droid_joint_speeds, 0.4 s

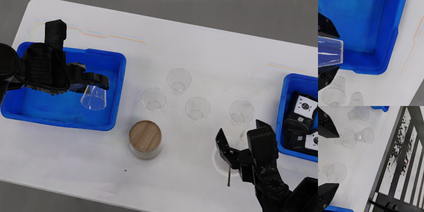R joints -21 -47 40 -124 -61 43 -35, 489 -99 177, 76 30 -58, 43 -90 9, 84. L joints -47 40 -28 -59 107 71 39, 542 286 107, 27 -32 -91, 21 -90 38, 53. Camera 149 24 1138, 34 8 -94, 22 -98 0

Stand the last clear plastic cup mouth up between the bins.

[-0.03, -0.14, 0.48, 0.11, 1.15, -0.79, 0.77, 0.20, 0.65, -0.28, 0.54, -0.65, 1.27, -0.93, 1.11, 0.61]
